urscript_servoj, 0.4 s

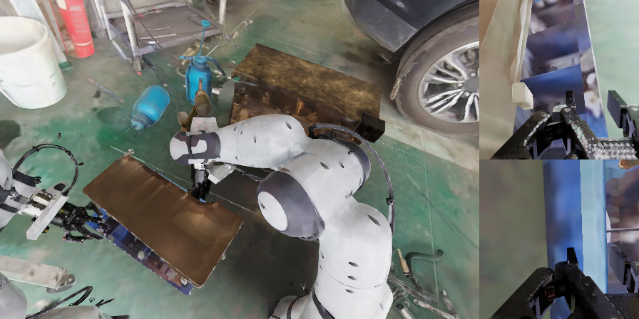R joints 29 28 2 -111 19 111 -41, 388 10 84, -54 5 -84, -71 51 49, 39. L joints 7 16 22 -142 -39 103 14, 298 323 91, -27 -78 -57, -76 53 -37, 40. Camera 3 0 920, 58 -16 -80, -9 -99 14
servoj([0.5028, 0.4910, 0.0280, -1.9393, 0.3320, 1.9371, -0.7218]) # right
rq_move(140) # right
servoj([0.1239, 0.2756, 0.3842, -2.4851, -0.6888, 1.8034, 0.2360]) # left
rq_move(140) # left

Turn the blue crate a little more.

servoj([0.5028, 0.4871, 0.0279, -1.9403, 0.3319, 1.9418, -0.7218]) # right
rq_move(254) # right
servoj([0.1212, 0.2679, 0.3824, -2.4873, -0.6844, 1.8096, 0.2361]) # left
rq_move(254) # left
